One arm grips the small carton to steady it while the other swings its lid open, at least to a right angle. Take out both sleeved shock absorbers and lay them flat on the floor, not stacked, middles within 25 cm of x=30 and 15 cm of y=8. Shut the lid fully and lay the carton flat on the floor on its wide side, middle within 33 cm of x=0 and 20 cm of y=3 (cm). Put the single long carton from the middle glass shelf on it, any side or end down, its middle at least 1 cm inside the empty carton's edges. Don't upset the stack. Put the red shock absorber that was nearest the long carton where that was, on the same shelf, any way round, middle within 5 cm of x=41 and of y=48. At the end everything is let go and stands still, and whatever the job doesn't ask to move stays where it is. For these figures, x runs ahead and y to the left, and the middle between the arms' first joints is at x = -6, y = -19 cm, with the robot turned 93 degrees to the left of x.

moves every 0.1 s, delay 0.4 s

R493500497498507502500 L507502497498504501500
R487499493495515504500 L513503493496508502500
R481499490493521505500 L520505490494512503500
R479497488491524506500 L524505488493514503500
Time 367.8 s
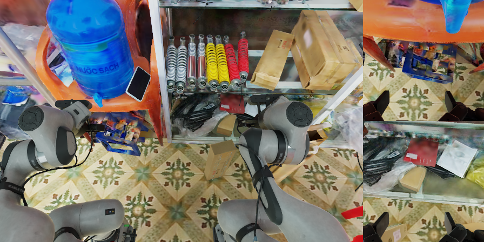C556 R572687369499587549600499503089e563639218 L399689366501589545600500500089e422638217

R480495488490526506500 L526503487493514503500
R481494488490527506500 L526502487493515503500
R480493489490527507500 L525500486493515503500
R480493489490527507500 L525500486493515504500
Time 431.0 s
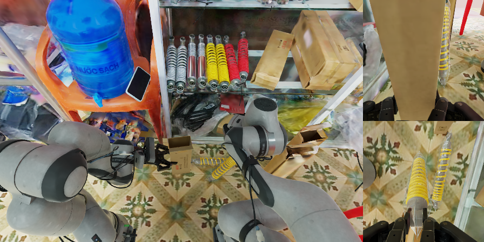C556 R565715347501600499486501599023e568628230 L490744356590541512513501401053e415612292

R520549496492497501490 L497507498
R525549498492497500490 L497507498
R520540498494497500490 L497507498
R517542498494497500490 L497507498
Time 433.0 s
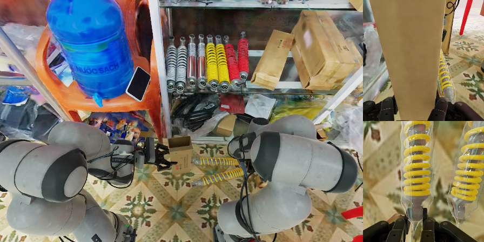C556 R587774348505596473485527595023e566614299 L490744356590541512513501401053e415612292

R493512498 L497507498
R493508498 L497507498
R492504498 L497507498
R492502498 L497507498
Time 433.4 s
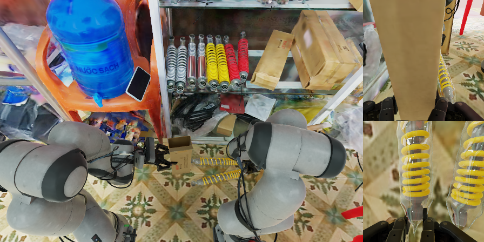C556 R588779349505596473485528595023e565616306 L490744356590541512513501401053e415612292

R492501498501500501522 L497507498
R492501498501500501522 L497507498
R492501498501500501522 L497507498
R492501497501500502514 L497507498
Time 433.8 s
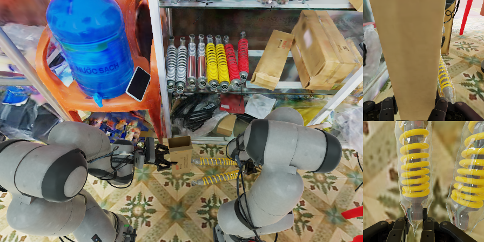C556 R588780348505596472485528595023e565617309 L490744356590541512513501401053e415612292

R491480502501500502506 L497507498
R492460507 L497507498
R492440511 L497507498
R492427512 L497507498
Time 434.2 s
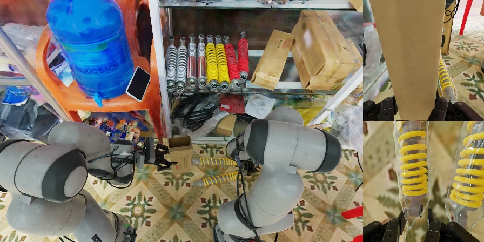C556 R587780349505596473486528595045e565616307 L490744356590541512513501401053e415612292

R493441505 L497507498
R494462497 L497507498
R495482490 L497507498
R497494487 L497507498
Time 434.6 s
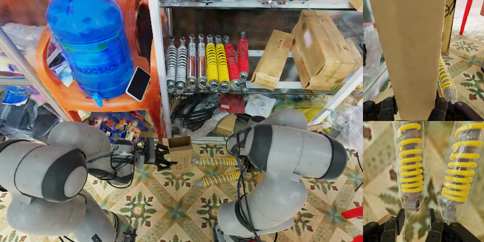C556 R586769354504596473485527595044e565614300 L490744356590541512513501401053e415612292

R497499486498500498500 L497507498
R497500486498500498500 L497507498
R497499489 L497507498
R497498491 L497507498
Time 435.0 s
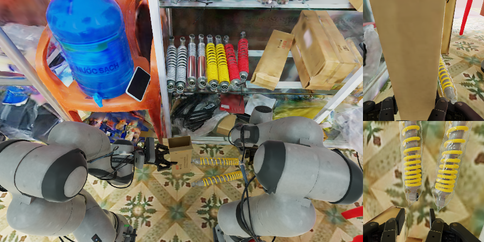C556 R586760357502597475484525596044e566612290 L490744356590541512513501401053e415612292

R497497493 L497507498
R497497493 L497507498
R497497493 L497507498
R497497493 L497507498
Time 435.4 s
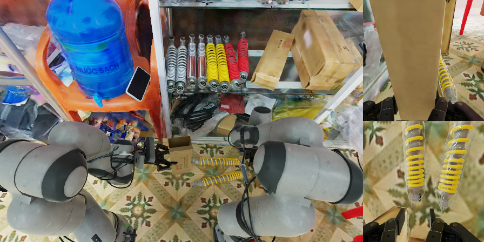C556 R586760356504596474484526595044e566612290 L490744356590541512513501401053e415612292

R497497493 L497507498
R497498493 L497507498
R498498495 L497507498
R499499497 L497507498
R500499498 L497507498
L497507498
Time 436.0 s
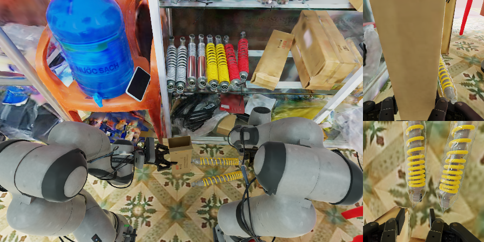C556 R585760355504596473484527595044e566612289 L490744356590541512513501401053e415612292

L497507498
L497507498
R491484498502508501460 L497507498
R482468497504516502460 L497507498
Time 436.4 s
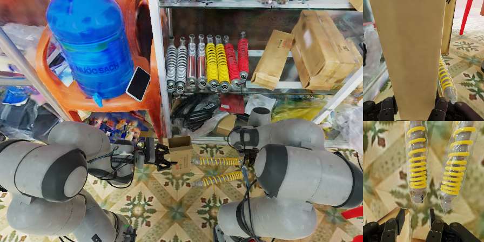C556 R585760354504596474484527595044e566612287 L490744356590541512513501401053e415612292

R473454498507522503460 L497507498
R466446498509524504468 L497507498
R462443497511525505477 L497507498
R461443496511526505486 L497507498
R463444495511527505495 L497507498
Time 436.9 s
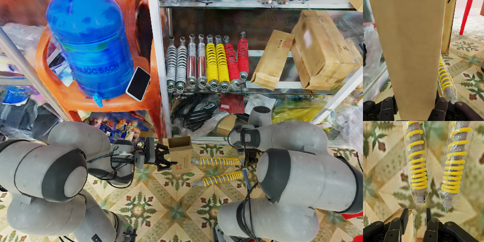C556 R583754353502597474496526597024e567612280 L490744356590541512513501401053e415612292

R465445495510527505500 L497507498
R466446495510527504500 L497507498
R467446496510527504500 L497507498
R466448495510527504500 L497507498
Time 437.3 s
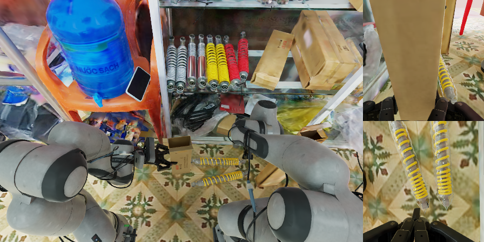C556 R572738353494599484520517596000e568614259 L490744356590541512513501401053e415612292

R465450494510527504500 L497507498
R462454492510527504500 L497507498
R460457490510527504500 L497507498
R458462487510527504500 L497507498
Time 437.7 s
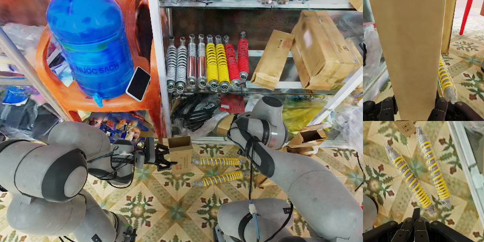C556 R562721352488599495545510589000e567622240 L490744356590541512513501401053e415612292

R457466485510527503500 L497507498
R457472484509525503500 L497507498
R458477484509524503500e487546462 L497507498
R466484487507519503500 L497507498
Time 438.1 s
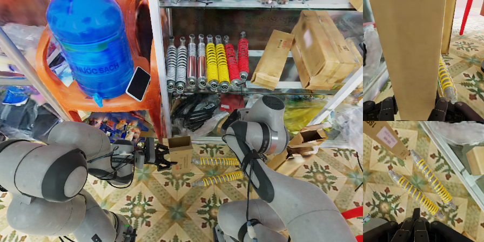C556 R551707349485599507567504574000e565632225 L490744356590541512513501401053e415612292

R464487487507518503500 L497507498
R460489485507518503500 L497507498
R460490486506516503500 L497507498
R458490484506517503500 L497507498
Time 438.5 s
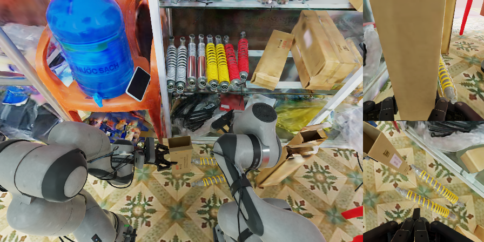C556 R539699344487597519583500556000e562645214 L490744356590541512513501401053e415612292

R457489484506517503500 L497507498
R458490485506516503500 L497507498
R456490484506517503500 L497507498
R453490484506518503500 L497507498
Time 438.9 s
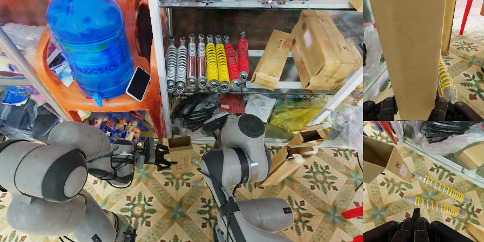C556 R529696339489596526592499540000e561655207 L490744356590541512513501401053e415612292

R458491487505515502500 L497507498
R457501490503509501500 L497507498
R454510493501504501500e499493503 L497507498
R460512496e502486505 L497507498
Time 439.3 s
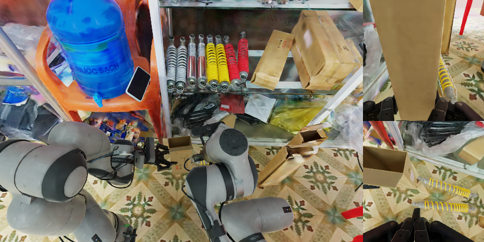C556 R518694334493594534598499522000e561664203 L490744356590541512513501401053e415612292

R457517499 L497507498
R452521504499498502500 L497507498
R456515517499498502500 L497507498
R463508529498498501500 L497507498
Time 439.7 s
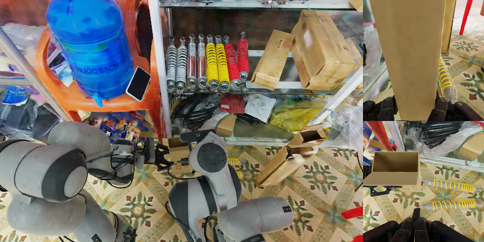C556 R509695330497592538599498513000e559668201 L490744356590541512513501401053e415612292

R470498538498498502500 L497507498
R473491544497498502500 L497507498
R475491547496497502500 L497507498
R476493548496496501500 L497507498
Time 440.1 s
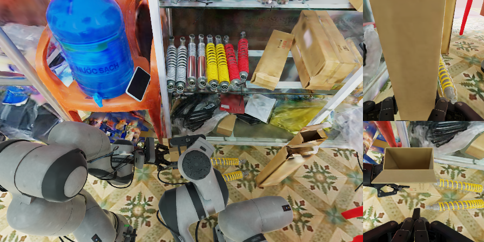C556 R501699332497592540599498512000e558665203 L490744356590541512513501401053e415612292

R477499545496495501500 L497507498
R478505542497495501500 L497507498
R479510535493495500500 L497507498
R479514531490495500500 L497507498
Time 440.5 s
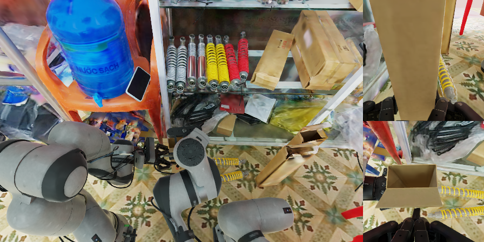C556 R499697342497592540599499510000e551656207 L490744356590541512513501401053e415612292

R480514527487495500500 L497507498
R481513526486495500500 L497507498
R482513524486495500500 L497507498
R483512521486496500500 L497507498
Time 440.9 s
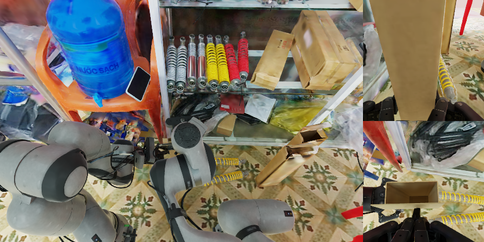C556 R498699349498593536599499510000e544646215 L490744356590541512513501401053e415612292

R486512515488496500500 L497507497
R487511510491495500500 L497507497
R489496507493495500500 L497507497
R490481505495495499500 L497507497
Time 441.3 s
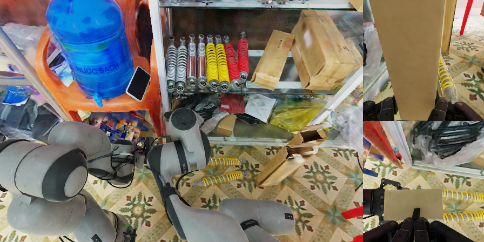C556 R496701354498596527599499511000e540637223 L490744356590541512513501401053e415612292

R491462505495496500500 L497507497
R491445507497496501500 L497507497
R492455509497497501500 L497507497
R493472509497497501500e499486518 L497507497
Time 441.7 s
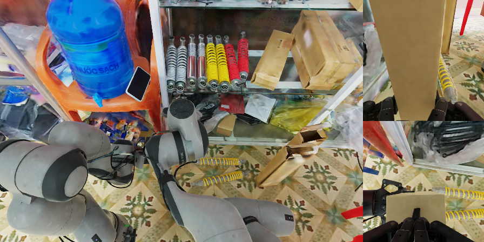C556 R495700355498597522599499511000e538633228 L490744356590541512513501401053e415612292

R494489509497497501500e498487517 L497507497
R494498509497498500500 L497507497
R493500508497498501500 L497507497
R493500508497498501500 L497507497
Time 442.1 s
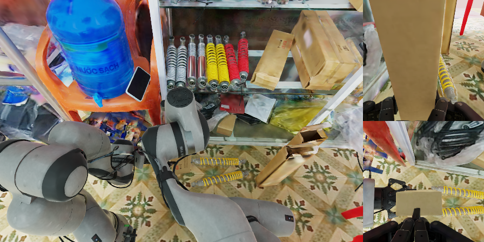C556 R494687355498598522599499512000e538633228 L490744356590541512513501401053e415612292

R492500508497498501500 L497507497
R492500508497498501500 L497507497
R492500508497498501500 L497507497
R492500508497498501500 L497507497
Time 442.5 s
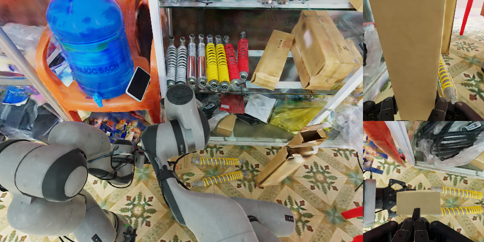C556 R494686355498598522599499513000e538632229 L490744356590541512513501401053e415612292

R492500508497498501500 L497507497
R493500508497498501500 L497507497
R495500507497498501500 L497507497
R497500504 L497507497
R498500502 L497507497
L497507497
L497507497
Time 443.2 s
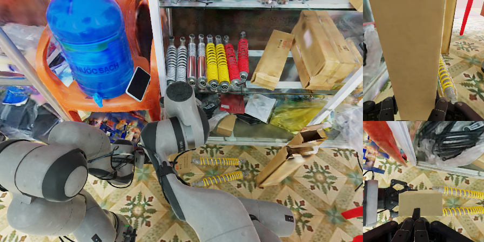C556 R493686356497598520599500513000e538630231 L490744356590541512513501401053e415612292

L497507497
L497507497
R511489501503503501500 L497507497
R522479502505508504500 L497507497
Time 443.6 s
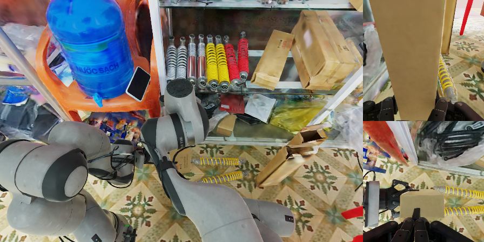C556 R492686357496598518599501514000e538629232 L490744356590541512513501401053e415612292

R530471501506512506500 L497507497
R535466499508515508500 L497507497
R536465498508517509500 L497507497
R533470496508517508500 L497507497
R533473496509519510500 L497507497
R534476497510522511500 L497507497
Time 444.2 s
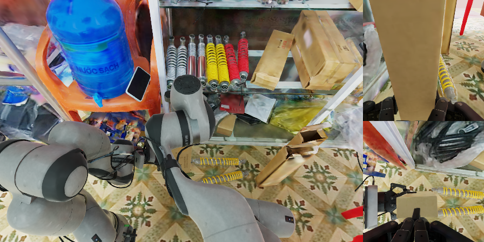C556 R499679359494597522600505506000e538631230 L490744356590541512513501401053e415612292

R536478497510523512500 L492496497
R537479498511524513500 L487484498499499502490
R537481499511523514500 L483478497
R537483501511522514500 L481471497497497501490
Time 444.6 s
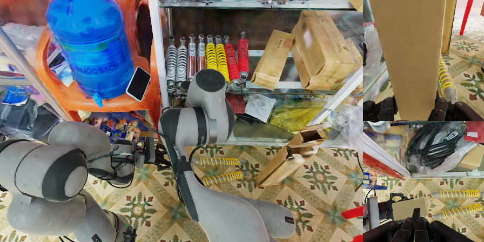C556 R508669360491595531599513491000e537636225 L490744356590541512513501401053e415612292

R538485503511521514500 L483469492491494500490
R538487506512521514500 L485470488484492499490
R539489508512521514500 L488474483480491499490
R540490509512521514500e491522488 L489479481478491499490
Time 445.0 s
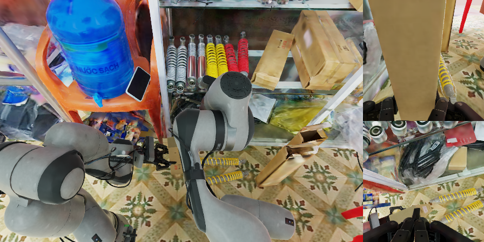C556 R520661360490591541593523471000e534642221 L487743356589544511513500401053e412612289

R540493510513521514500e490521489 L490482480477490499490
R539495510513520514500 L491485481476490499490
R537497510513520514500 L492487481476490499490
R535497509513520514500 L492489482476490500490
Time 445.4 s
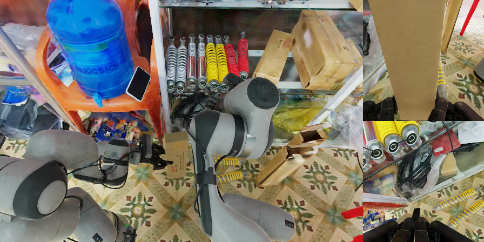C556 R532656361490586550583535456000e530647218 L484739353588548509520481404053e406612281

R534498509513521514500 L492492482476490500490
R534498509513521514500 L493494483476490500490
R534498508513521514500 L494497483476490500490
R534497508513521514500 L495499482476490500490
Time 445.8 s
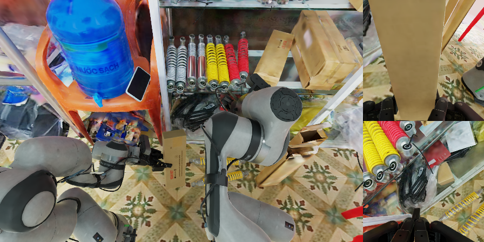C556 R544654364492580559570547445000e526650218 L482739347587550504528458414053e402612277

R535497508513521514500 L497502482476491500490
R535497508513520514500 L498504482476491499490
R535497507513520514500 L499508482475491499490
R536497507513520514500 L500512482474492499490
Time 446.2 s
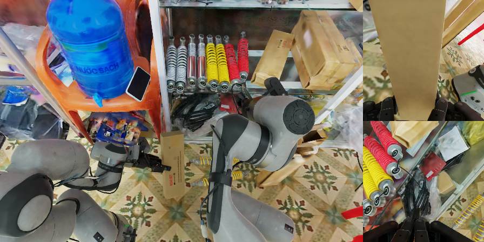C556 R554652367497574567553558438000e521654219 L481741342585552499537439430053e401612275

R536497507513521514500 L501516483474492499490
R536497507513521513500 L502519485474491499490
R536498507513521513500 L503521488474490499490
R536498507513521513500 L504523491474490499490
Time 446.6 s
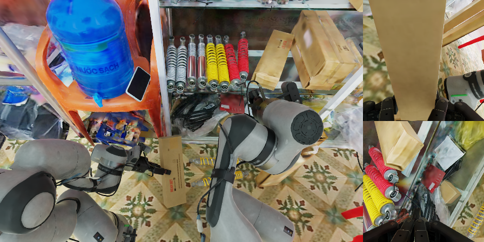C556 R564650369503568573534568435000e515655222 L480745337585553494544425451053e404612278

R535499507512521513500 L505524492474490499490
R536499507512521513500 L506525492474490499490
R536498508512521513500 L507526493474491499490
R536499508512520513500 L507524494475491500490
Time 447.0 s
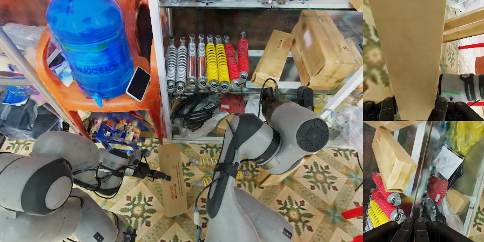C556 R574648371511562578515576437000e510656225 L480753330585552487548416475053e412612288

R528501507510516510500 L506517498481494499490
R518502506507510508500 L506514501489496499490
R510503504505506506500 L507511503494497498490
R506502504505504505500 L507509503497498498490
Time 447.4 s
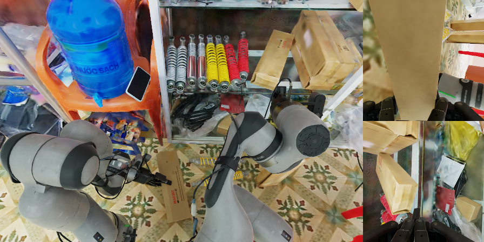C556 R584647373520556580496582443000e506656230 L480762325586548482550413503053e422615301

R504502504505503504500 L508505503499499497490
R504502503505503504500 L507503503500500497490
R504502503505503504500 L507501504501500497490
R504503503504503504500 L507501505501500497490
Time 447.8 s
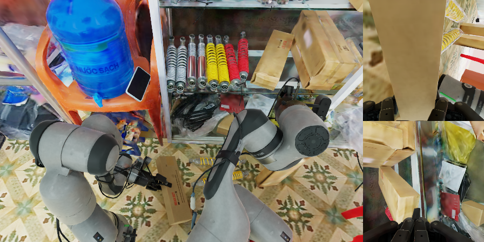C556 R587647373524555580490583446000e504655233 L480768324586548480551415513053e430619310

R504503503504503504500 L506502505501499497490
R504503503504503504500 L506504505501499497490
R504503503504503504500 L504503504
R504503503504503504500 L503503504e499504507
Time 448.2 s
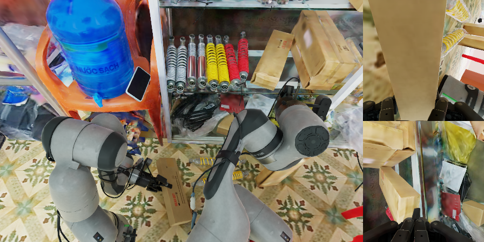C556 R588646374524555580489583446000e504655233 L481771324586547479551415514053e434622314

R503503503504502503500 L502503504
R502503502503501502500 L501502505
R500502501e499501501 L499502505
Re499502500 L499502505
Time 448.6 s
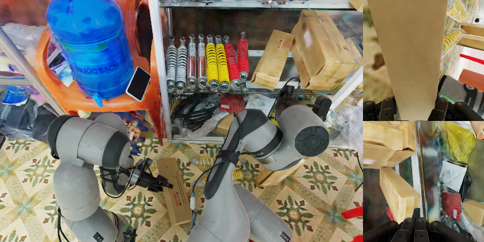C556 R588646374524554581487584447000e504655233 L482771324587545480548414514053e435623316

L499502505
L499502505
L499502505
L499502505
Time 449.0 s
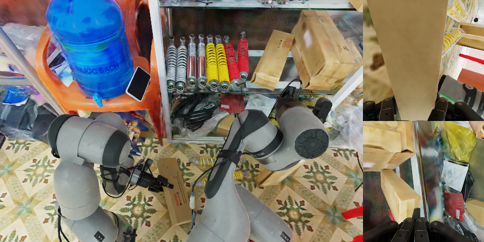C556 R589647374524553581485585449000e504655233 L482771324587545480548413514053e435624316

L499502505
L499502505501499501528
L498501505501499501528
L498501505501499501528
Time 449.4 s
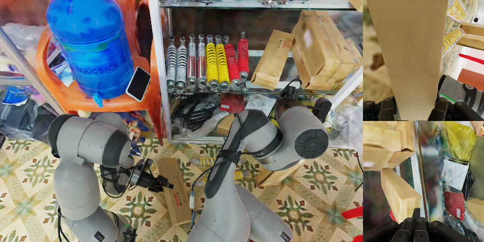C556 R588647375524553582484585450000e504655233 L482771324587545480548413514053e435624317

L499500506501499500520
L501500507502499500510
L502501508
L496501507
